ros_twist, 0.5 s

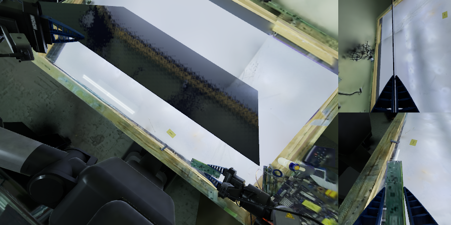R 216 -208 40, -19 80 -57, 97 25 2, 35. L 357 387 335, 50 -65 -58, -76 -1 -65, 3. Camera 351 18 714, -5 10 -99, 58 -80 -11

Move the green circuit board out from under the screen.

right_twist: {linear: {x: -0.063, y: -0.133, z: -0.014}, angular: {x: 0.00, y: -0.01, z: -0.26}}
right_gripper: {position: 0.025}
left_twist: {linear: {x: 0.000, y: 0.000, z: 0.000}, angular: {x: 0.00, y: 0.00, z: 0.00}}
left_gripper: {position: 0.000}
